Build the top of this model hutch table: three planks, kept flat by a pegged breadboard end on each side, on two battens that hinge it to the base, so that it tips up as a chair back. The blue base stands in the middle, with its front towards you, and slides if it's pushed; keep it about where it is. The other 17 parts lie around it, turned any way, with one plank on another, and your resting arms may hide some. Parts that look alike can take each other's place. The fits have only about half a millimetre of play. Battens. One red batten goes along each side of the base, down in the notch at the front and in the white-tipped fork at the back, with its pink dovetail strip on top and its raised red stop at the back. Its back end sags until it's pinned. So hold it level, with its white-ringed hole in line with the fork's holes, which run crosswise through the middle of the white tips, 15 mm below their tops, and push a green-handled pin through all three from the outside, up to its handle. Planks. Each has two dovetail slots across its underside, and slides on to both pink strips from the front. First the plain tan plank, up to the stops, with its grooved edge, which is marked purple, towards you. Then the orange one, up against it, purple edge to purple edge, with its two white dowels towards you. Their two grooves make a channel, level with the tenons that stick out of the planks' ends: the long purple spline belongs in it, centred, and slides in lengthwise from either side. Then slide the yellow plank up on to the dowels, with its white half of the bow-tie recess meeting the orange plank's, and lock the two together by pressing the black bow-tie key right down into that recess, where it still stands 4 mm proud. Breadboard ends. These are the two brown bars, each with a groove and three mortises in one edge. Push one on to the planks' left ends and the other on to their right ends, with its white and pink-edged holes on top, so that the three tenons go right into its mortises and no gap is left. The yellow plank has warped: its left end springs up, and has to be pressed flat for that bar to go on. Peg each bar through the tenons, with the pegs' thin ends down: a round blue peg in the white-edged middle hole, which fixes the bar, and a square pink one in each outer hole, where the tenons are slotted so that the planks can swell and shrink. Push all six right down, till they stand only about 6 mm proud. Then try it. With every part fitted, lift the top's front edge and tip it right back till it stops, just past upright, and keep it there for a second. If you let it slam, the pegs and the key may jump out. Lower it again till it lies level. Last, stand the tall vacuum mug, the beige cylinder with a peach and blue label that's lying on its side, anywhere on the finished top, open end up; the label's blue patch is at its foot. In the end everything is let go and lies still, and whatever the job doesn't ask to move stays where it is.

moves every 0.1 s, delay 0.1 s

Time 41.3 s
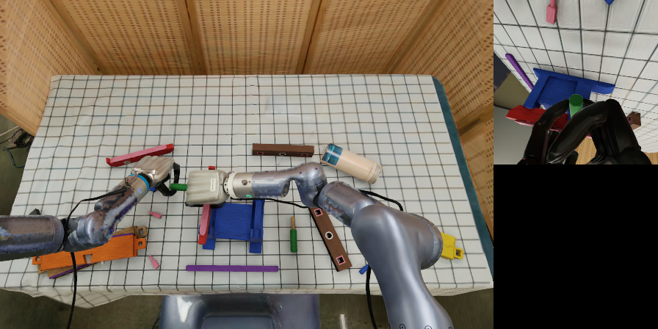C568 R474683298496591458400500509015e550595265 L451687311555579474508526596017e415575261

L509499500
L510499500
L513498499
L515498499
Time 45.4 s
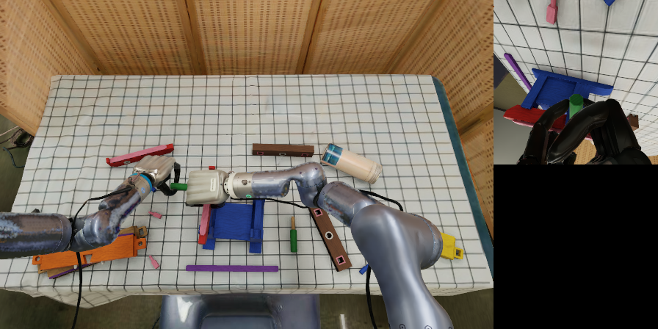C568 R474684298496591458400500510015e550595265 L451687312554580475506526596017e418574262

L516496499500503497490
L516497499500502497490
L516497499500502497490
L516497498500502497490
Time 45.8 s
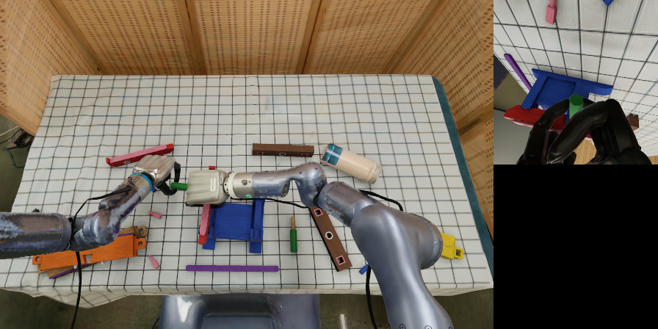C568 R474684298496591458400500510015e550595265 L451687312553581475507526596017e418574262

L516497498500502497490
L516497499500502497490
L516497498500502497490
L507496500500502497490
L497496501500502497490
L494497501
L490498501
L491499498
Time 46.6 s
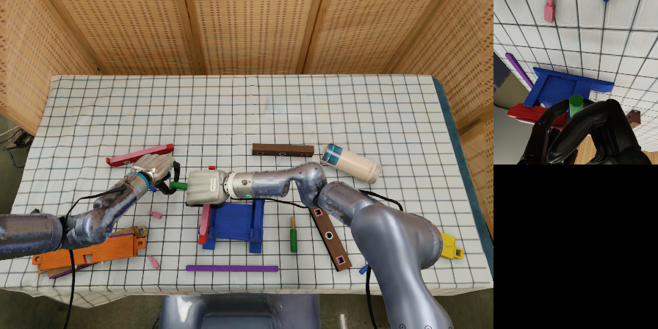C568 R474684298496591458400500510015e550595265 L450686312555579473510526596017e414575261

L494500496
L500500497
L502500498
L506501498
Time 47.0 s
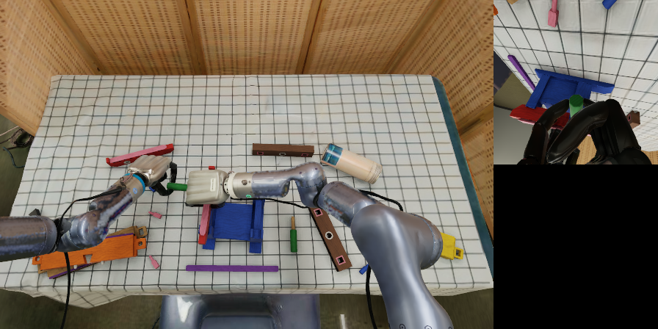C568 R474684298496591458400500510015e550595265 L449686312556579474509525596017e414574260

L510501497
L508501497
L508501496
L508501496
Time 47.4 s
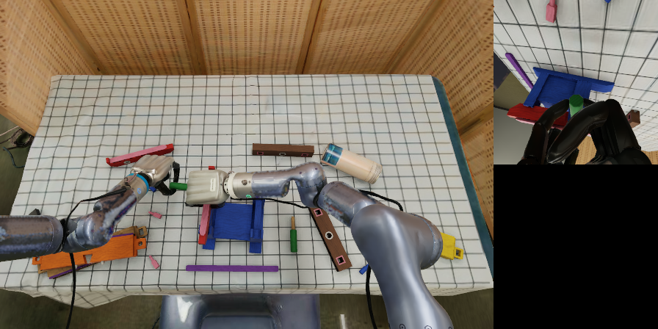C568 R474684298496591458400500510015e550595265 L451686312555579475508525596017e415574261

L510501496
L512500496
L515500496
L516500496
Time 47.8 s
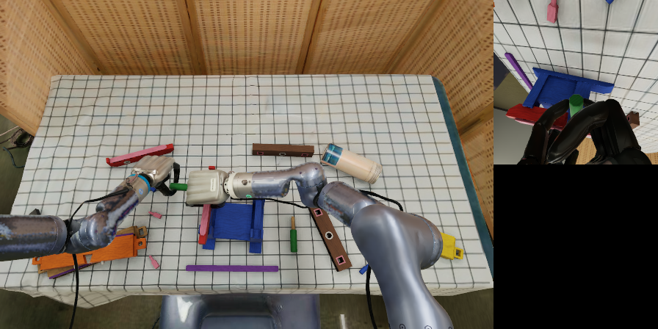C568 R474684298496591458400500510015e550595265 L451686312554580475507525597017e417574262

L516499496
L515499496499502498490
L515499496499503498490
L515498496499503498490
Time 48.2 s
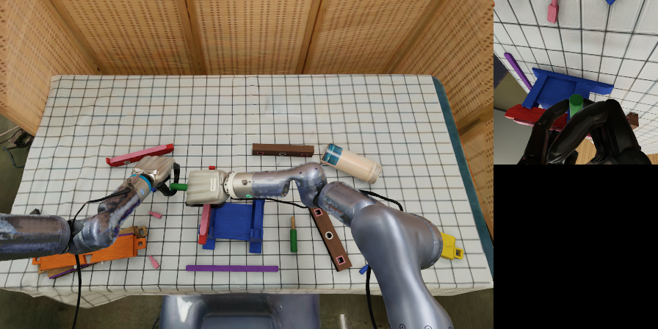C568 R474684299496591458400500510015e550595265 L451686312554581476506525597017e418574262

L515498496499503498490
L515499496499503498490
L515499496499503497490
L515499496499503497490
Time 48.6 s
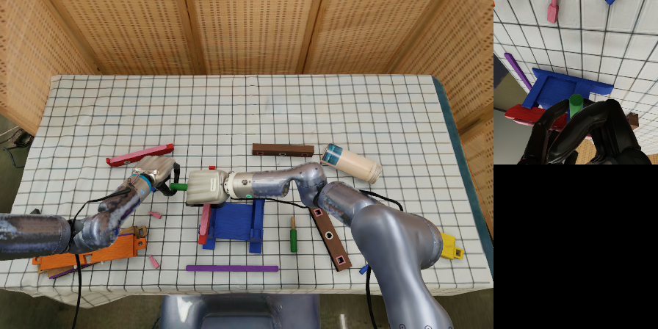C568 R474684299496591458400500510015e550595265 L451686312554581475506525597017e418574262

L515499496499502498490
L515498496499502498490
L515498496499503498490
L515498496499503497490
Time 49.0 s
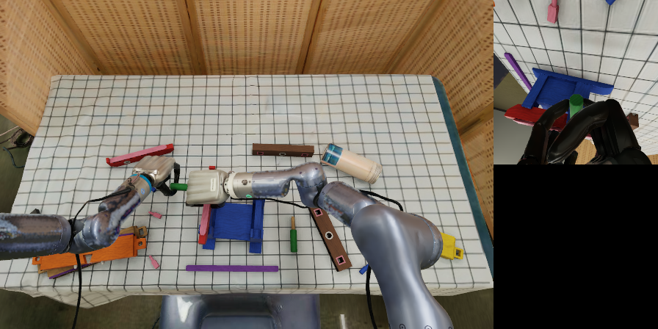C568 R474684299496591458400500510015e550595265 L451686312554581475506526596017e418574262

L515498496499503497490
L515498496499502497490
L515498496499502497490
L515498496499502498490
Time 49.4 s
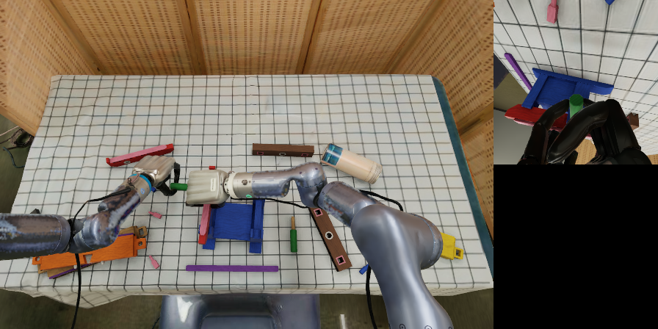C568 R474684299496591458400500510015e550595265 L451686312554581475506526596017e418574262

L506498497499502498490
L497498499500503498490
L494498499500502498490
L490500499
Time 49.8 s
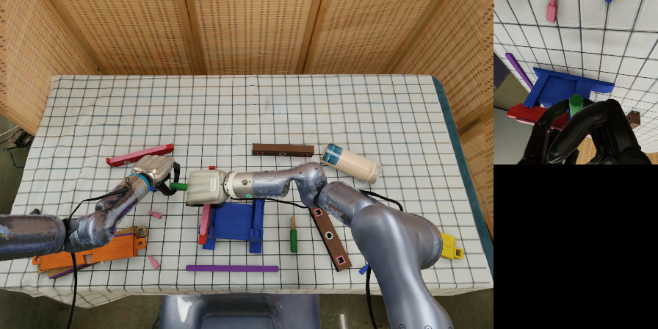C568 R474684298496591458400500510015e550595265 L451686312555580474508525596017e416574261

L492497500
L496494502
L500495502
L502498502
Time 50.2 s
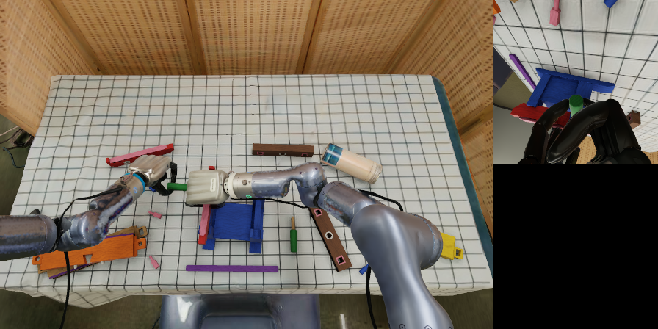C568 R474684298496591458400500510015e550595265 L449685311555579473509526596017e414573260

L505499500
L509499500
L507499500
L507499500
